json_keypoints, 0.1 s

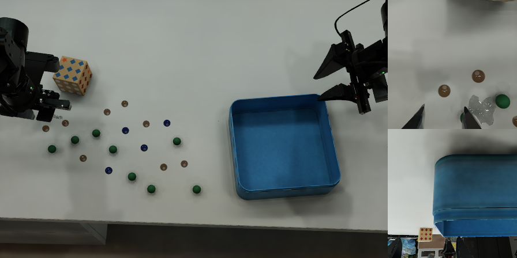R 465 -223 85, -5 65 -76, -100 -8 0, 46. L 411 331 53, 0 -1 -100, -17 -99 1, 32. Camera 26 0 872, 40 3 -91, 2 -100 -2
{"right": {"points": [471.3, -300.2, 176.3, 497.8, -219.9, 85.1, 432.3, -225.2, 85.0]}, "left": {"points": [412.0, 332.0, 172.7, 407.0, 305.0, 53.0, 415.7, 356.6, 52.4]}}

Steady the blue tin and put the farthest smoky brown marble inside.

{"right": {"points": [469.3, -299.7, 179.3, 493.8, -218.0, 88.9, 429.1, -223.0, 90.1]}, "left": {"points": [410.8, 333.2, 173.7, 404.3, 307.1, 53.9, 412.9, 358.0, 53.5]}}
